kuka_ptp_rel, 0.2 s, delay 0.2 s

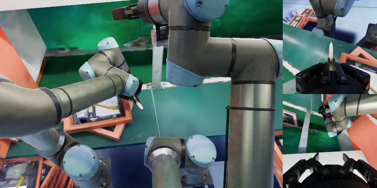R joints 81 -139 104 -108 -60 -12, 288 4 603, 75 39 -53, -39 91 13, 88. L joints 51 -97 130 -122 -116 -61, 301 -1 132, -28 -32 -90, -41 89 -19, 11. Camera -260 25 942, 59 -6 -80, -10 -100 0

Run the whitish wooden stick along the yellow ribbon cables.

L: PTP_REL {A1 4.49, A2 -1.23, A3 -0.22, A4 2.65, A5 -3.12, A6 -2.42}
L: GRIP(0.0)
